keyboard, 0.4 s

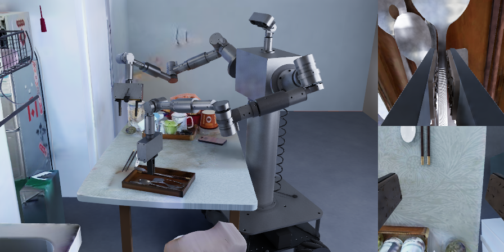R -323 657 1988, -3 95 -31, -100 0 9, 77. L -168 789 1580, 0 100 0, 41 0 91, 7. Camera 847, 0 34 94, 100 0 0

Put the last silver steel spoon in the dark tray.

L> d2 f3 w2 x7
